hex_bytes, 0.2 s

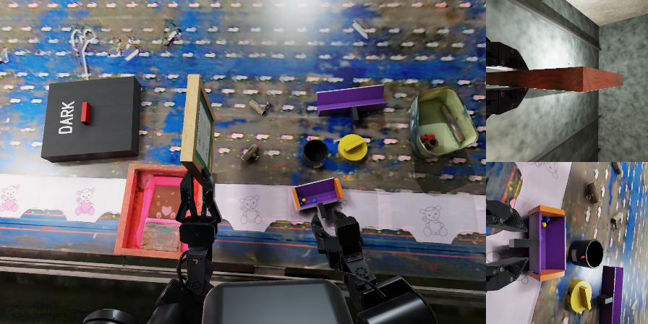R 145 963 131, -15 71 69, 98 0 22, 41. L -162 745 202, 4 -50 87, -100 0 4, 24. Camera 1015, -8 95 29, 100 8 0

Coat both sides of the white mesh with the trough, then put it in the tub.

7BC7FF8E5801802803988800800800800800800FFF
